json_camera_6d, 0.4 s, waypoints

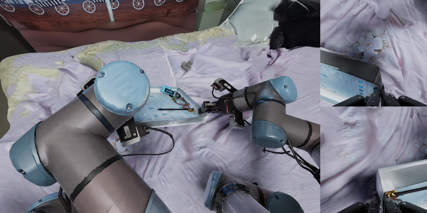R 177 19 691, -53 21 82, -85 -17 -50, 5. L -139 29 514, -29 18 94, -90 29 -33, 4. Camera 785, 0 -41 -91
{"right": {"position": [0.177, 0.019, 0.691], "rotation": [-0.033, 0.964, -0.265, -0.848, -0.167, -0.503], "gripper": 0.005}, "left": {"position": [-0.139, 0.029, 0.514], "rotation": [0.334, 0.940, -0.074, -0.896, 0.292, -0.333], "gripper": 0.004}}

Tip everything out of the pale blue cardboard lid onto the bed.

{"right": {"position": [0.181, 0.039, 0.663], "rotation": [0.013, 0.945, -0.326, -0.898, -0.133, -0.419], "gripper": 0.000}, "left": {"position": [-0.149, 0.062, 0.510], "rotation": [0.384, 0.908, -0.166, -0.901, 0.329, -0.283], "gripper": 0.000}}
